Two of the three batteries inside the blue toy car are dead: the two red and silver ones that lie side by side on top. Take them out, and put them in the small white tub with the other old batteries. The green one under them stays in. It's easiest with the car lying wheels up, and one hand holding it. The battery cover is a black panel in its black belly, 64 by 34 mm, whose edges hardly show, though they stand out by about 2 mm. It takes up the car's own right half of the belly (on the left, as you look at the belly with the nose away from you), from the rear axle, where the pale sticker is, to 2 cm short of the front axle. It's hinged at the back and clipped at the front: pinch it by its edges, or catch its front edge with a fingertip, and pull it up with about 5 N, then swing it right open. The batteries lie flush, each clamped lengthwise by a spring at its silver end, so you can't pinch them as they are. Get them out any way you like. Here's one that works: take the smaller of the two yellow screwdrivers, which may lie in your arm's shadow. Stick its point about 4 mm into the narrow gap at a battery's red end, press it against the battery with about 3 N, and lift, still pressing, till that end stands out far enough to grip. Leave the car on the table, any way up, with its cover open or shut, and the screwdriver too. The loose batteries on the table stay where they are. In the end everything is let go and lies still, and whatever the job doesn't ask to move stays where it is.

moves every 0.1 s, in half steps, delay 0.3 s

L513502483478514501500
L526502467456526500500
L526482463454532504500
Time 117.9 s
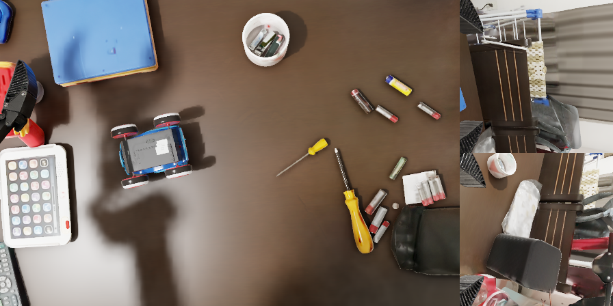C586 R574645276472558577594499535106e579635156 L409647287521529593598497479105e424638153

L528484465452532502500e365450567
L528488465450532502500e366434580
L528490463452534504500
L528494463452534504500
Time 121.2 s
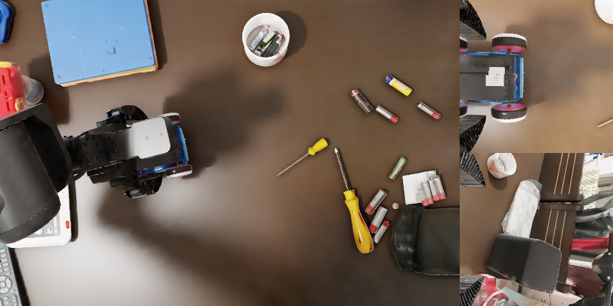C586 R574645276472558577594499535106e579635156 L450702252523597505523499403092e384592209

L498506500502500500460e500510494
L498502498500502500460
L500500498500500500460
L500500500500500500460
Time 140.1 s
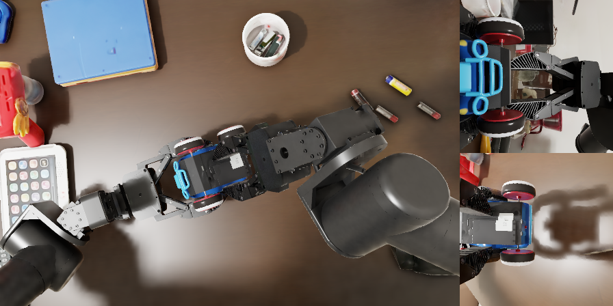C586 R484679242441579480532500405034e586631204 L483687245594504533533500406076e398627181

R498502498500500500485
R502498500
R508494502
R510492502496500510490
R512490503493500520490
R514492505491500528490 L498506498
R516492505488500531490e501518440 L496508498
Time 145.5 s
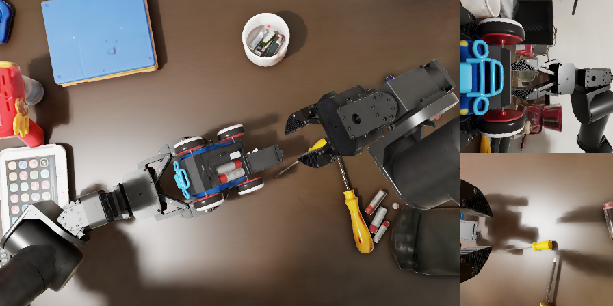C586 R516692253463591481549502413036e599623204 L483687245594504533533500406076e398627181

R516576499504494492500
R506550496
R502520494
R500502498
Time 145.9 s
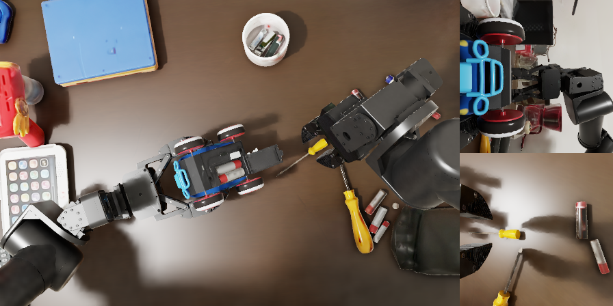C586 R522704253476596483559501419031e600621207 L483687245594504533533500406076e398627181

R498500498
hold
R498506498
R500512498
R500514498
R500510498
R500510498498502500500
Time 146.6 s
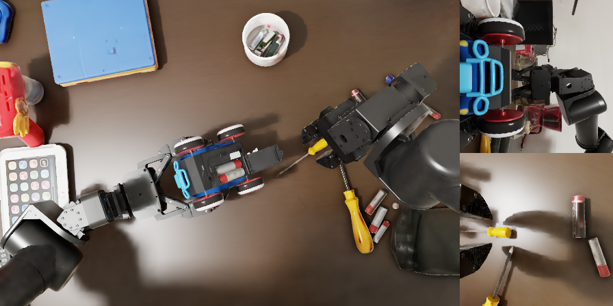C586 R522707252476596483559501419030e598622207 L483687245594504533533500406076e398627181

R500512498e501492512
R500512498e501492512
R504508502
R504508502
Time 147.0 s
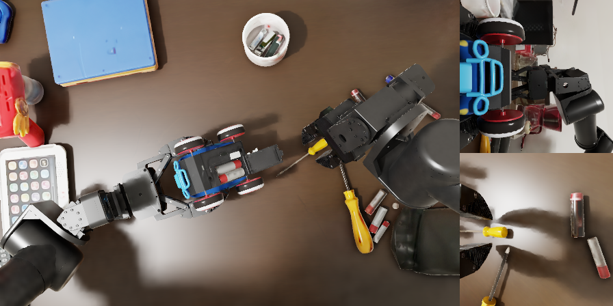C586 R522710252475595482558500419030e598622208 L483687245594504533533500406076e398627181

R502510500
R500510500
R500510500
R500510500
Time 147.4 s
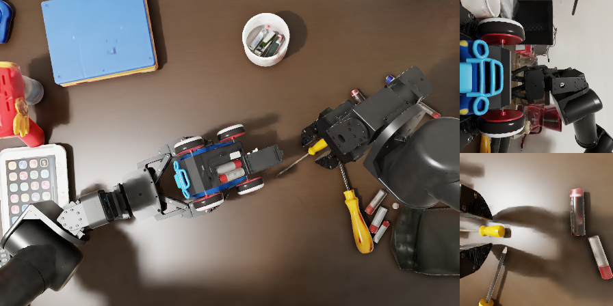C586 R523711252476595482558500419030e598621209 L483687245594504533533500406076e398627181

R500510500
R500510498
R500510498
R500500500
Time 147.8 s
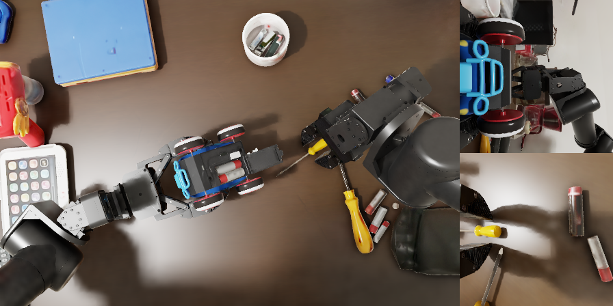C586 R523713252476595482558500419030e597622209 L483687245594504533533500406076e398627181

hold
hold
hold
hold
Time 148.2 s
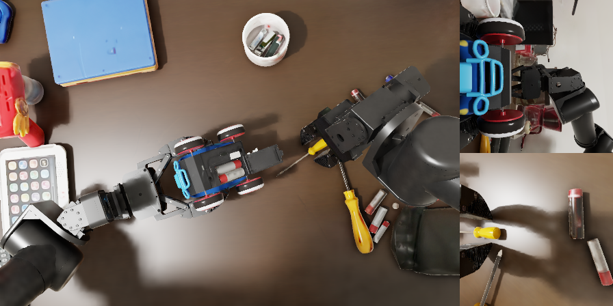C586 R522713253476595483558500419030e597622209 L483687245594504533533500406076e398627181

hold
R500500500500500500470
R500500500500500500470
R500500500500500500479
R502500500500500500486
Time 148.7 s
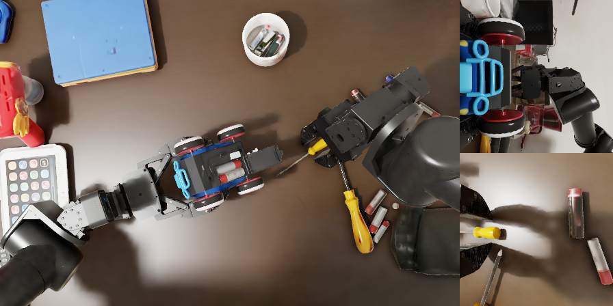C586 R522713252476595483558500419018e597622209 L483687245594504533533500406076e398627181

R502500500500500500486
R500500500500500500486
hold
hold
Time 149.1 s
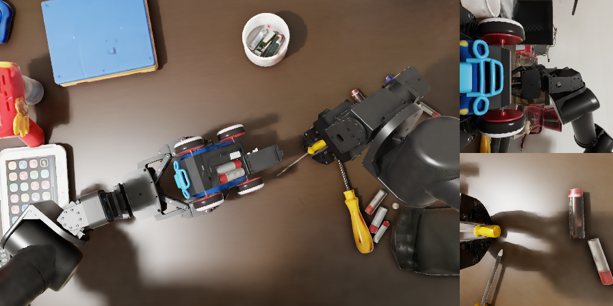C586 R523712252476595482559500419015e599620208 L483687245594504533533500406076e398627181

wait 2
R504468500502498500490
R506434500504498500490
R508398510528492501490
R507378516548486502490
R490384502560482503490
R474398495566480503490
R459412476566476505490
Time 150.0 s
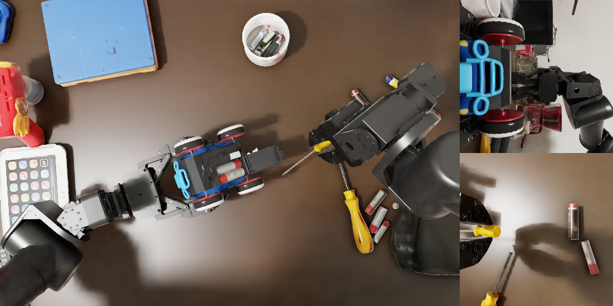C586 R525696254477597498563514423015e605616205 L483687245594504533533500406076e398627181

R459420474566476503490
R454430466564476503490
R452440464564478503490e501520434
R450450462564478501490e491528429
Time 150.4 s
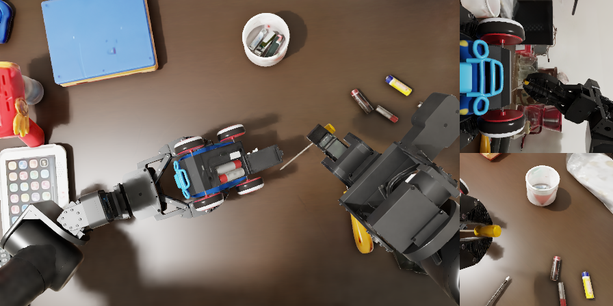C586 R518673256471582549573552455015e613612195 L483687245594504533533500406076e398627181

R448460459562478501490
R448464459562478501490
R450462464564480501490
R450490468546486500490
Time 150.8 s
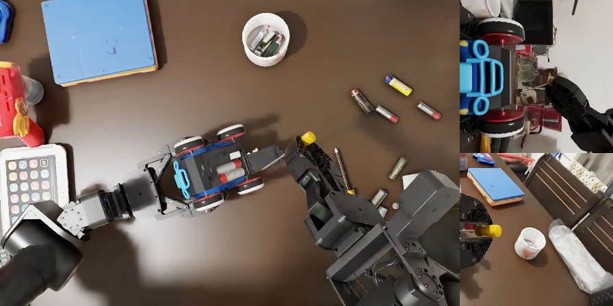C586 R509661252462554575576565493015e613616185 L483687245594504533533500406076e398627181

R449518473526490499490
R461526484512496501490e463534472
R472528491e469526474
R488518495
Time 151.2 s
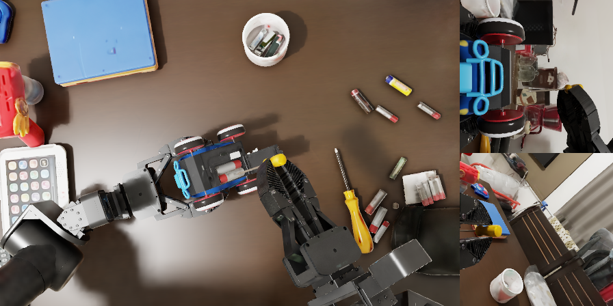C586 R498658245452524584575562524015e607622178 L483687245594504533533500406076e398627181

R496504500
R500496502
R500496502
hold
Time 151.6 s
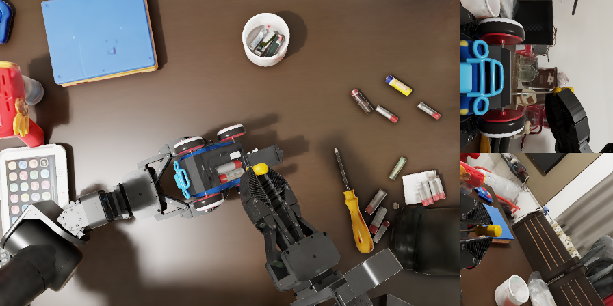C586 R495661244452524585575562524015e603626175 L483687245594504533533500406076e398627181

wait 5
R498504498
R496506496
R494508496
R492508498
R492510498
R490512496
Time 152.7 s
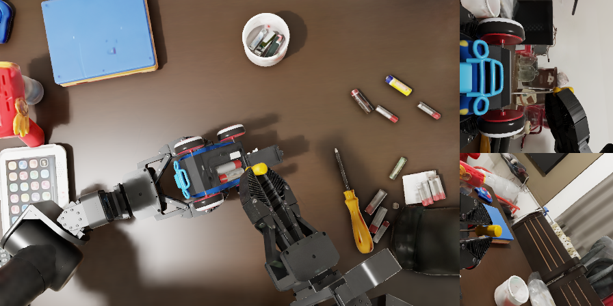C586 R495661244452523585575562525015e602626175 L483687245594504533533500406076e398627181

R500500500
R500500500
hold
hold
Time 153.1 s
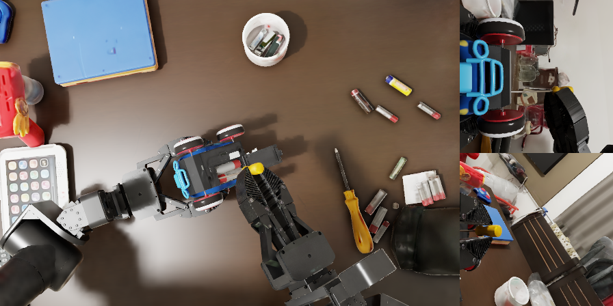C586 R494662244453523585574562525015e601627175 L483687245594504533533500406076e398627181

hold
R496506500
R496506498
R496508498
R498508498
